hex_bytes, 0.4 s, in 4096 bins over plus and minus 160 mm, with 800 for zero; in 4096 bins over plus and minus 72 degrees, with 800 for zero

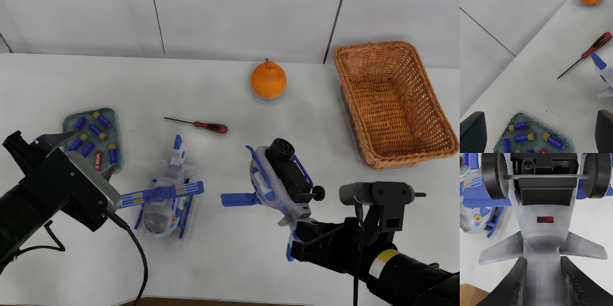R 114 568 185, -52 67 54, 85 50 20, 16. L -205 515 280, 30 48 83, 65 53 -54, 68. Camera 761, 0 88 48, 100 0 0

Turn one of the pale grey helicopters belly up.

84DA66B6A76F8745CDFF570E8169D27A05A66A3506
